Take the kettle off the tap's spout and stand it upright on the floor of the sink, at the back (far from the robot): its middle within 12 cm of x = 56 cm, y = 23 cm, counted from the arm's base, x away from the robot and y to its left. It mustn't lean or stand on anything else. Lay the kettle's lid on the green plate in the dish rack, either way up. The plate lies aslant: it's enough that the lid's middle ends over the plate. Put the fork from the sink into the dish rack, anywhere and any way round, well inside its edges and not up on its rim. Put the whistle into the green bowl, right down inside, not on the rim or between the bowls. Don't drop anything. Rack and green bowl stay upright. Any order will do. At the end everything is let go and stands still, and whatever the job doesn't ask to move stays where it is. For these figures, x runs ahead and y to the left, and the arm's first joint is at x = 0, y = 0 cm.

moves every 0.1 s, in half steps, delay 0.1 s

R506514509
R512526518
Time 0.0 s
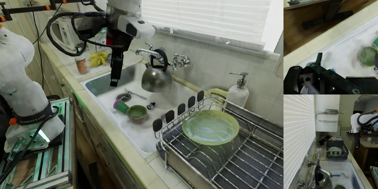C535 R472564366472596506489491599088e378461357

R536564539501494491500
R559596555506488482500
R582624564508480471500
R593638562512474467500
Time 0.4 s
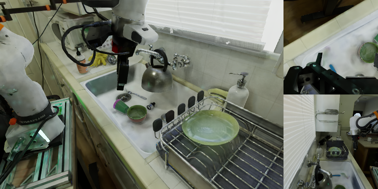C535 R477573370477597506485491598088e383460358

R601642565517470460500
R603642569520466455500
R590630580523466455494
R578618583524466456494
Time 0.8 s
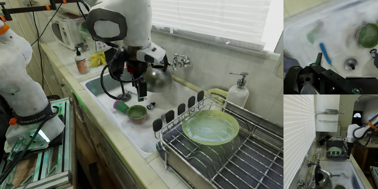C535 R491593381497599513469487594088e397460362

R560596581520470462491
R549578575517472466500
R540564571515474469492
R541552574514476471500
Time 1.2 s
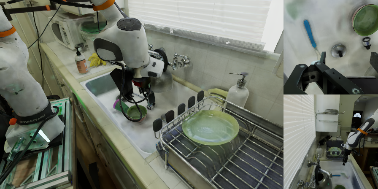C535 R498607394512595527453481586078e412462370

R541550579516476472491
R541552584516476472495
R538564594518476471490
R535574599521476471495
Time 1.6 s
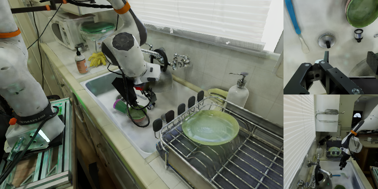C535 R501614406521590539441480579068e421466377

R526596610526474472492
R522614617528472471500
R511632611525478476500
R502646603518482481500
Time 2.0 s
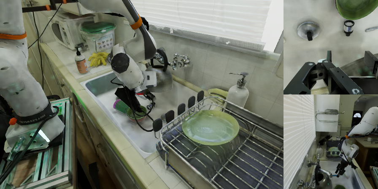C535 R500627423526580554430478568060e433474385

R499638590509488487500
R499626580503492492500
R506594566499496494500
R514564552499498494500
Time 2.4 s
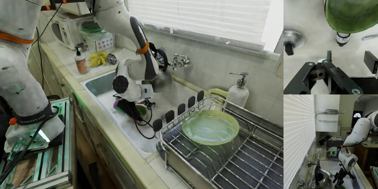C535 R498646435527575560425477562060e445488393

R518534533499498494500e507536542
R520514520e499518529
R519502508
R516498505
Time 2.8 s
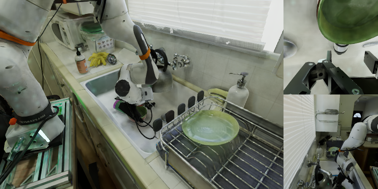C535 R498652440527575560424478561060e448494399

R515498503
R512498504
R509498504
R505500504
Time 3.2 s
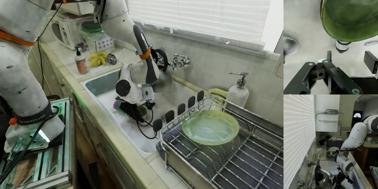C535 R499652440528575560424479562060e448494399

hold
hold
hold
hold
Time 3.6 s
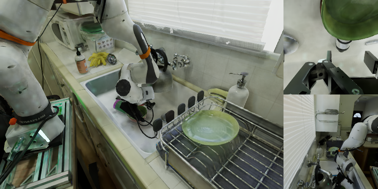C535 R500652441528575560424479562060e448494400

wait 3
R505514514
R510528524497500500500
R515548541
R517566552494500501500
R516570553493500503500e507570559
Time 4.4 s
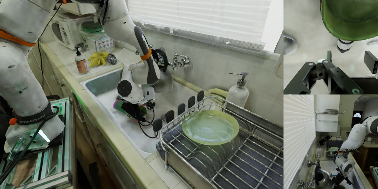C535 R501654444529574560424479562060e448497403

R515570548492500501500e504568560
R511554533490500503500
R510538520492502504500
R510524507493504503500
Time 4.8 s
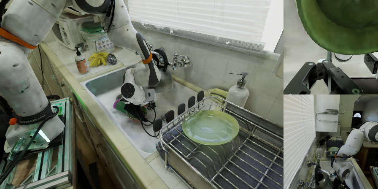C535 R503663451528575560423480561060e449505409

R511514498493504503500
R509510494493504503500
R505508494495504504500
R501506496495504504460e491504516
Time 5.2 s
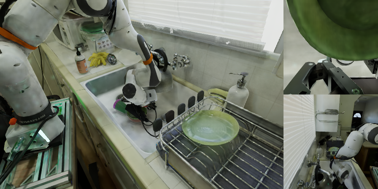C535 R504665452529575559423481561060e449508411

R499506494495504504460e488504516
R498506496495502504460
R497504500496502505460
R498504499498502503463
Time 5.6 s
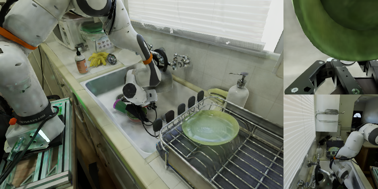C535 R504665452529576559424481562036e449508412

R498504496498502503465
R499504494497500500465
R499504494497500500465
R499504494
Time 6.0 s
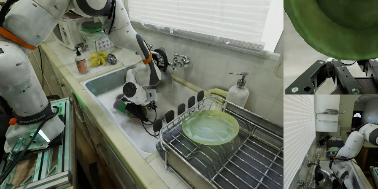C535 R504665453529576558425481563035e448508413

R499504494
R499504494
R499504494
R498504496
R496504495
R498504496
R498504496
R498504496
R497490493
R497476490
R498456479
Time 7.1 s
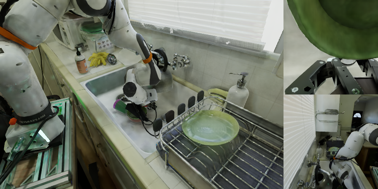C535 R505665452529577557425481563035e448508413

R501436468
R502420457502500501490
R502406452503500502490
R504398436494500505490
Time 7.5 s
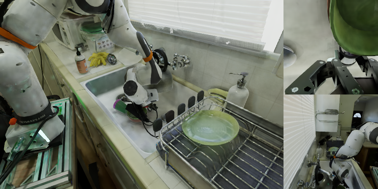C535 R505663446528580554425483564035e448505411

R503396424486500509490
R499396413474500516490
R494396409466500520490
R472402426465500521490
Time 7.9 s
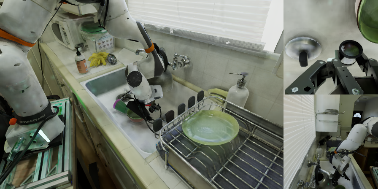C535 R508654431523588542426488566035e446497406

R450410446468500521490
R423428477470500521490
R404442497473500520490
R388454518472502522490
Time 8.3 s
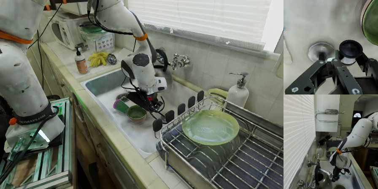C535 R506645421514596522427495568035e440489404

R380462529470502521490
R375474533472502522490
R368486536476502522490
R389498521485502521490
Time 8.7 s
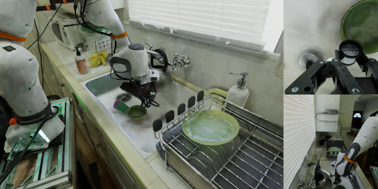C535 R495642426508600505427502568035e428485411

R415506505492502519490
R443506491497502515490
R461504482499504514490
R468500482501502513490
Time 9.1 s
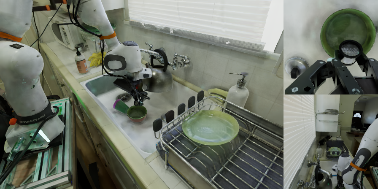C535 R486643430506600499427505568035e420485416

R468500487502502514490
R466500493502500514490
R463500493502500514490
R470498493502500511490
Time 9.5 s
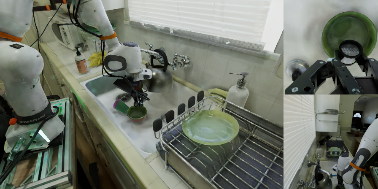C535 R485643428504600499428504569035e421485416

R481494496503500507490
R488490499
R493488503
R496490505
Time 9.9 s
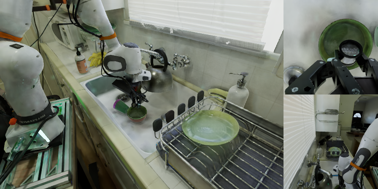C535 R483644427501600499428501569035e421485416

R498494503
hold
hold
R500504500
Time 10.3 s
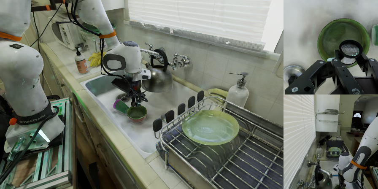C535 R482642428500600500428500569035e420483414

R502504501
R502504501
R502504501
R503504500
R504504501
R506504499
R506504499
R506504499
R504504501
